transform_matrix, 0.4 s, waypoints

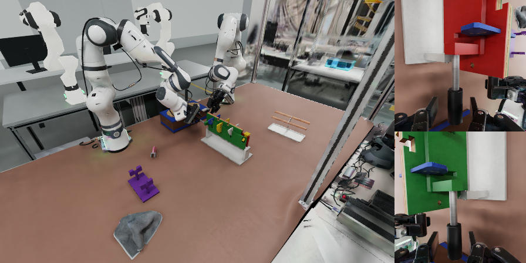R 254 -58 153, -2 70 -71, 4 -71 -70, 44. L 246 48 152, 6 -71 -70, 6 -70 71, 45. Camera 1050 -716 775, -63 52 -58, 64 77 0
right matrix: 0.999 0.041 -0.018 0.254 0.042 -0.708 0.705 -0.058 0.016 -0.705 -0.709 0.153; gripper: 0.044
left matrix: 0.997 0.061 0.055 0.246 0.082 -0.699 -0.710 0.048 -0.005 0.713 -0.702 0.152; gripper: 0.045

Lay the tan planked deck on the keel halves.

right matrix: 0.940 0.298 -0.165 0.240 0.319 -0.597 0.736 -0.118 0.120 -0.745 -0.656 0.214; gripper: 0.045
left matrix: 0.985 -0.027 -0.169 0.220 -0.133 -0.743 -0.656 0.097 -0.108 0.669 -0.735 0.209
